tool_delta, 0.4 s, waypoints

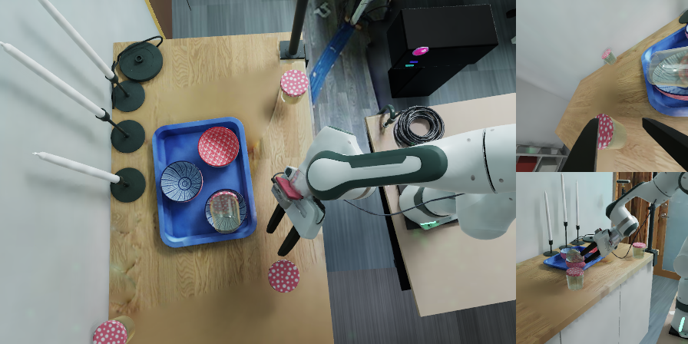R 51 892 -15, -42 50 -75, -30 71 64, 79. Camera 1020, 0 98 19, 100 0 0

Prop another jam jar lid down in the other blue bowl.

R467482499505516446501
